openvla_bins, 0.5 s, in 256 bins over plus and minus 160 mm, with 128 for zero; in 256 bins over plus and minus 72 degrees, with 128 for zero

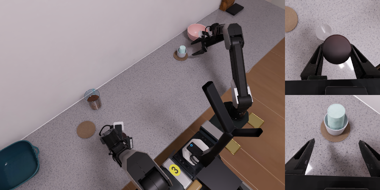R 344 -312 1340, -82 30 48, 2 -83 55, 94. L -102 208 952, -8 -12 99, 99 -10 6, 55. Camera 1024, 0 -54 -84

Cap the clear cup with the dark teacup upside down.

128 128 128 128 128 128 255 103 110 151 128 128 128 122
